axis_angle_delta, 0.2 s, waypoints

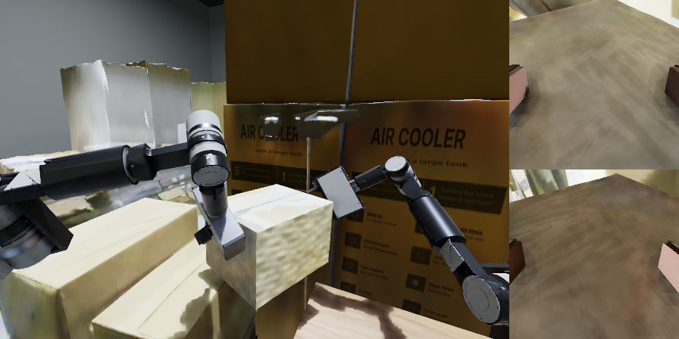R 851 -155 319, 31 76 -57, -47 -40 -79, 74. L 649 85 320, 66 5 -75, 62 53 58, 74. Base. Camera 111 0 623, 97 1 -23, 1 -100 0

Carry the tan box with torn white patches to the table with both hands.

right rotation: 0.75 0.08 0.65 0.1
left position: 0.0 0.0 0.0; rotation: -0.81 0.37 0.46 0.1
base: -0.2 -0.4 -1.2
